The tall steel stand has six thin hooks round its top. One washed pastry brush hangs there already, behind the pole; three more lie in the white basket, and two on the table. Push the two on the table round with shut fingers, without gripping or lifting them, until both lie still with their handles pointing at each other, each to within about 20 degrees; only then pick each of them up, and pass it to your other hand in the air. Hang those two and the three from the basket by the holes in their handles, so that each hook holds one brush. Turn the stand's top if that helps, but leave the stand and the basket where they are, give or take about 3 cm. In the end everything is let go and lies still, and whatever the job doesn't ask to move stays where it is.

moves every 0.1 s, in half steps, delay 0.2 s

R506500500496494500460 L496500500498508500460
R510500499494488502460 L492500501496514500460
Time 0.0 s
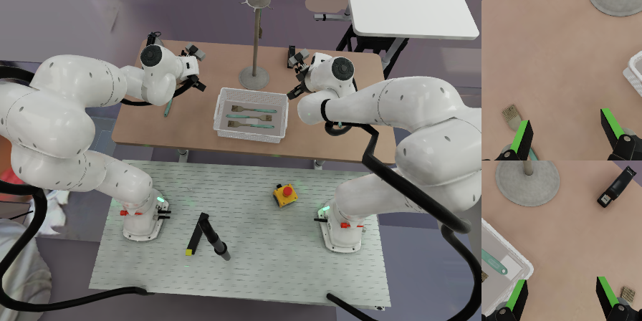C566 R563721430484585551579481558088e608611306 L454724438520587544582509444088e403610320

R524500498484472507460 L484500501488530499460
R534500496479460510460 L478498502484544499460
R542498497475452508460 L474494502482552499460
R542496499478452506460 L472494502486554501460
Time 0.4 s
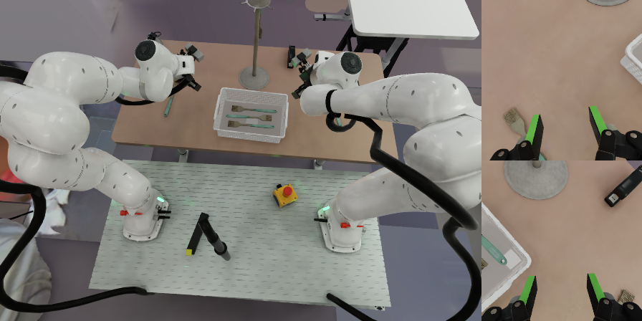C566 R568722429474588539568489572058e613611308 L451725438527590533569506428053e399610322

R540502497484452499460 L474498502488554505460
R542504501487450493461 L472500506491554509467
R544502501491450489470 L472500506493554513478
R546500501495448486479 L472498506495554512488
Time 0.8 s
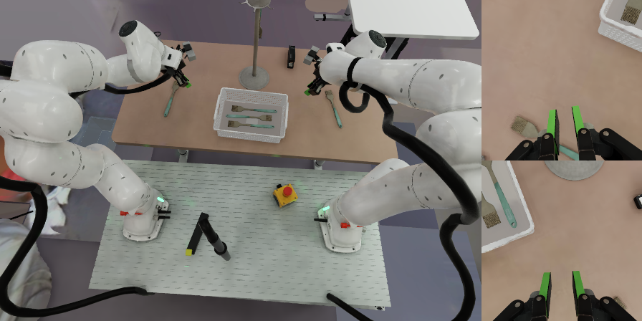C566 R577722428464592516538499593022e618611312 L445724438532594513535501406012e396611327

R548502499497448486488 L468498504497552512500
R550504498497450484500 L468498504499552514500
R550502500499450484500 L468498504501554514500
R548502501501450484500 L470500504501554514500
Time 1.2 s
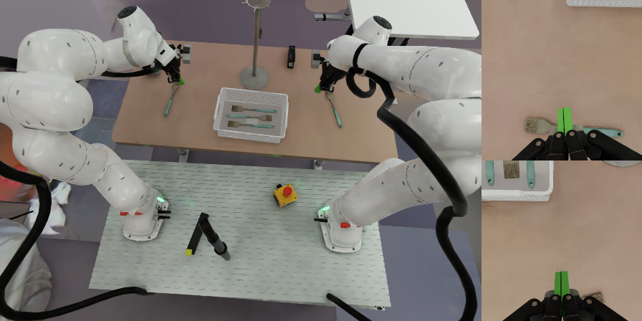C566 R587722427471596501500499600000e616612317 L438724439525597499496501400000e399611332

R550502498503450486500 L468500504503554512500
R550502498505450486500 L468498504505554514500
R550502498507450485500 L466498504505552512500
R550502498507448485500 L466500504505552512500
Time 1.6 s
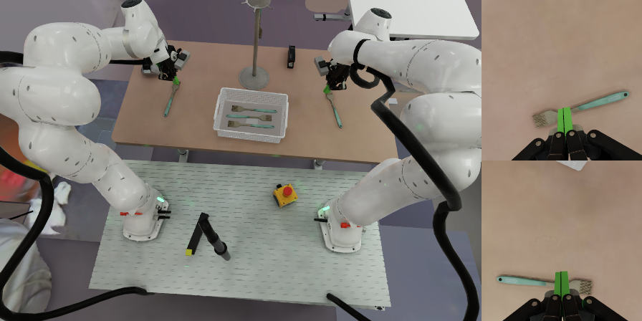C566 R597723427483598494463499593000e614612320 L432724440515599494456501410000e401612335

R550502498507448487500 L468500506507554512500
R552502498509450489500 L468500504509552511500
R546502499509456491500 L472498504511546507500
R538502497509462491500 L474498500508542505500
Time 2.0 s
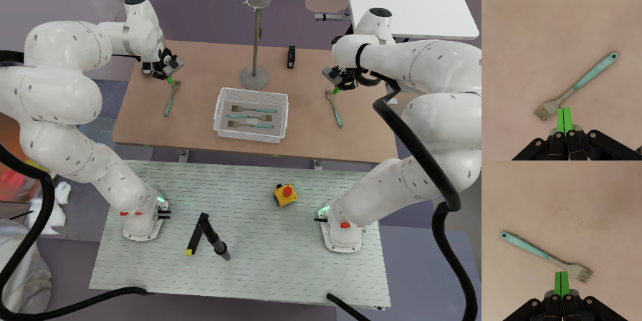C566 R608723427495600496430500571000e615612319 L425724441503600495425499434000e401612335

R526500498508474493500 L482500499506528504500
R516500499506484498500 L490500501504516504500
R508500499502492500500 L496500502502508502500
R504500500
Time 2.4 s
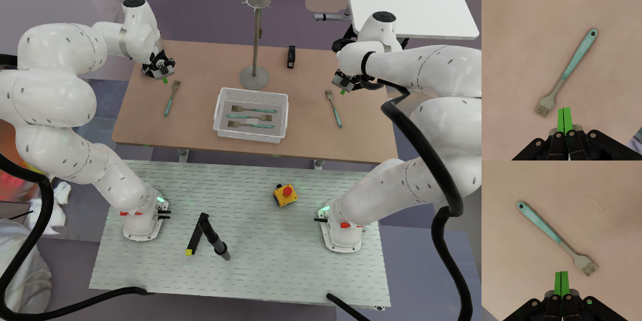C566 R613723427500600500417500555000e618612316 L422724441500600499412499452000e399611333

hold
hold
R492512507 L508512505
R483524515 L517524513
R460552533 L540554531
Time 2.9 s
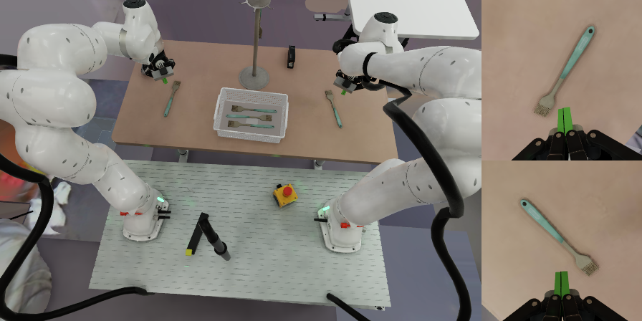C566 R613724427500600500416500555000e616612318 L422724441499600499412499453000e402612335

R445570546 L555574544
R441578550 L559582546
R445574546 L553576542
R468550528 L530550526
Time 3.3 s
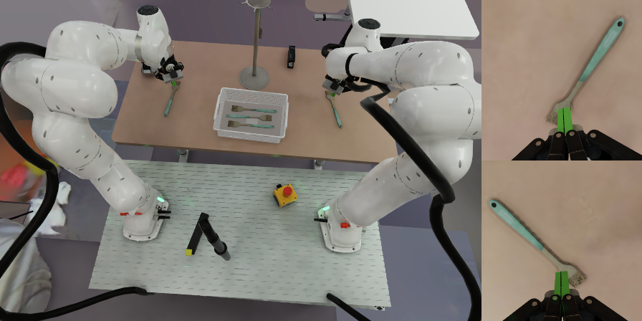C566 R603737434501600500416500555000e608613328 L431738448499600499412499453000e411614344

R487534513 L513534515
R500514504 L502516504
R500510502 L502510502
R498506502 L502506500
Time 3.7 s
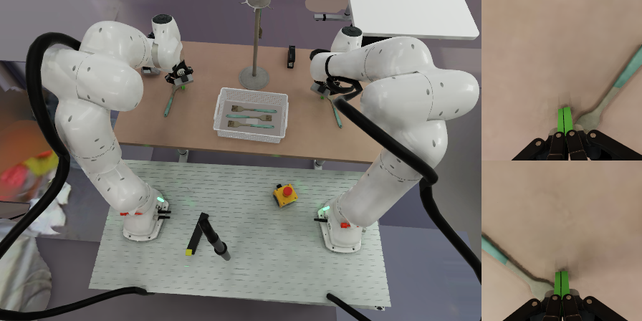C566 R599745438500600500416500555000e599616337 L435746452499600499412499453000e419618351

L502504502
hold
hold
hold
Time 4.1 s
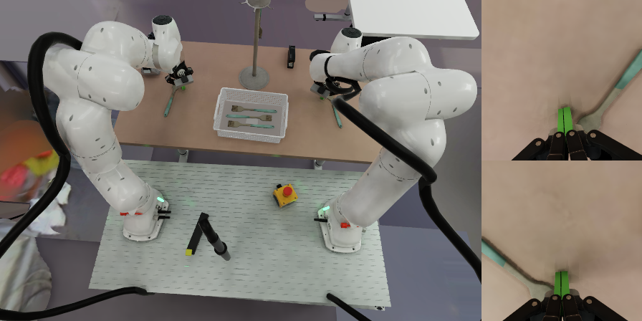C566 R599746438500600500416500555000e598617338 L435746452499600499412499453000e420618352

hold
hold
hold
hold
